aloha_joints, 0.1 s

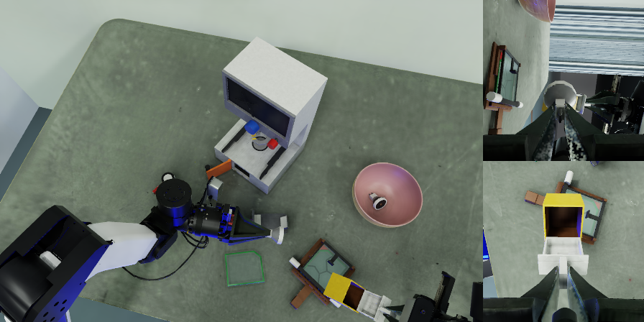R joints 3 64 58 -66 -23 -71, 225 -225 167, 21 40 -89, 96 -25 12, 6. L joints -23 115 43 61 64 -81, 317 5 117, 6 -99 -8, 6 -8 99, 8. Camera 159 7 787, 40 10 -91, 24 -97 -1
[-0.394, 2.005, 0.746, 1.064, 1.116, -1.413, 0.09, 0.059, 1.123, 1.007, -1.148, -0.405, -1.237, 0.06]

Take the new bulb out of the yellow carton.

[-0.390, 2.062, 0.769, 1.263, 1.183, -1.516, 0.00, 0.019, 1.325, 1.257, -1.366, -0.175, -1.430, 0.00]
